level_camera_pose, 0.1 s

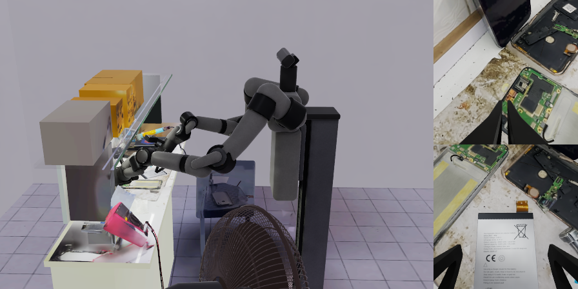R -267 774 1848, -58 73 -36, -53 0 85, 83. L -386 778 1711, -41 64 65, 85 0 53, 5. Base. Camera 810, 0 34 94, 100 0 0
R433693712442573464447500585083 L403695678459564565585500553005 B500500500

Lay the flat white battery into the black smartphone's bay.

R433694712442573464447500585083 L404695678459564565585500553006
